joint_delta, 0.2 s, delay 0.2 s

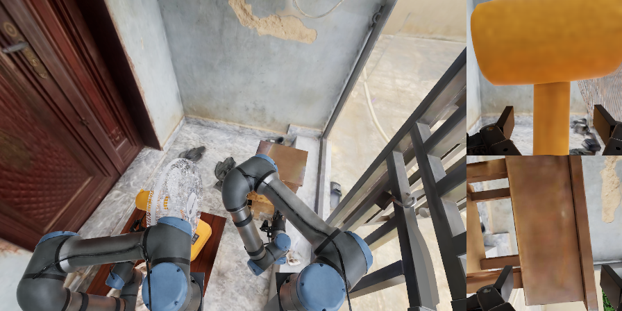R joints -53 -182 -124 -54 -46 96, 495 -236 -14, 99 -12 -1, 0 -12 99, 82. L joints 4 -190 -101 100 -24 6, 365 423 94, 94 -35 7, -35 -94 5, 78. Camera -103 27 1153, 63 0 -77, 0 -100 0

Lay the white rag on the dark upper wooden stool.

R496501490505527468500 L500500500500500500499
